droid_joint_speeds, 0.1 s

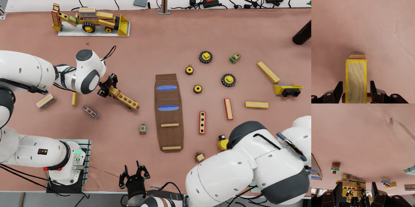R joints 89 45 27 -93 -77 103 -50, -52 166 119, 75 27 -60, -35 94 -2, 56. L joints -4 5 -25 -153 -10 156 -79, 352 304 66, -5 -8 -100, 85 -53 0, 53. Camera -49 27 1057, 31 3 -95, 0 -100 -3

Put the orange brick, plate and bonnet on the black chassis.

[0.00, 0.00, 0.00, 0.00, 0.00, 0.00, 0.00, 0.38, 0.00, 0.08, 0.01, 0.01, 0.06, 0.07, -0.04, 0.40]
